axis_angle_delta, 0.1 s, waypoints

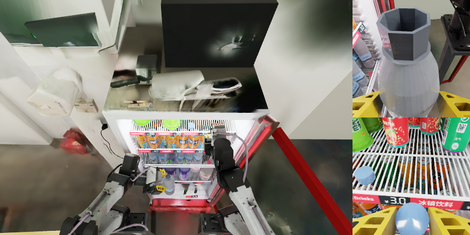R 308 -169 716, 91 6 -41, 7 -100 1, 29. L 153 43 577, 3 -91 -41, -100 -3 0, 51. Camera -99 -22 1448, 57 1 -82, 1 -100 -1

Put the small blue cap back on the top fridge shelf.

right position: 3.2 0.4 -0.1; rotation: -0.07 0.34 0.94 0.6; gripper: 0.0
left position: -0.1 0.0 -0.1; rotation: 0.13 -0.34 0.93 0.7; gripper: 1.1
